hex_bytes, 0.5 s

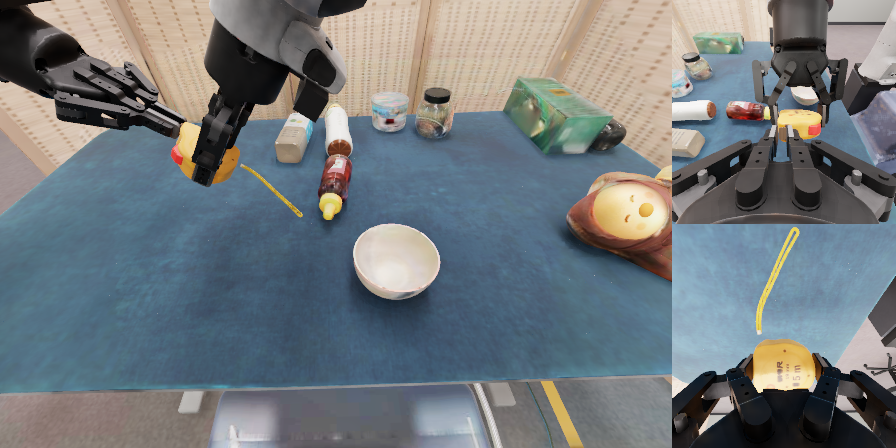R -163 182 298, -57 82 -1, 1 -1 -100, 64. L -220 144 328, 82 56 -4, -4 -1 -100, 11. Camera 357, -2 72 70, 100 3 0

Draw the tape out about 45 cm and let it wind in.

7FF8047FD800800800B7B805814301809809801FFF
